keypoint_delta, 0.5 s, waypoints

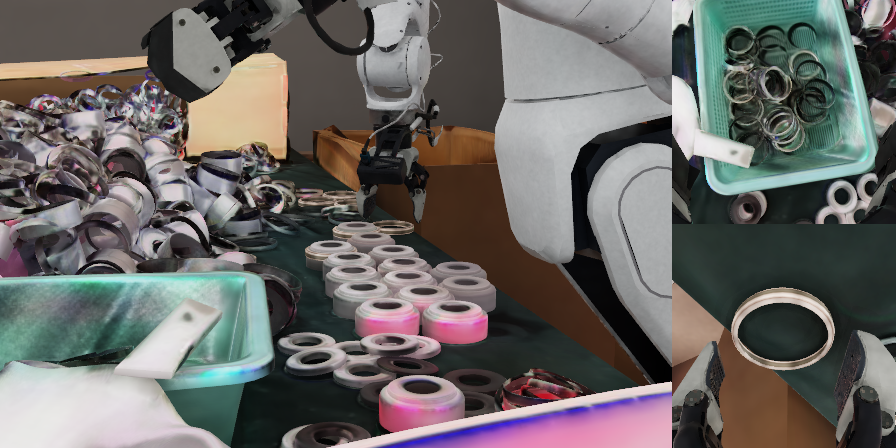R 89 297 1480, 0 100 0, -94 0 34, 80. L -125 35 747, -82 57 5, 5 -2 100, 120. Camera 317, 0 20 98, 100 0 0

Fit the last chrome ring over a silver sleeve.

R499511499478499508524499491
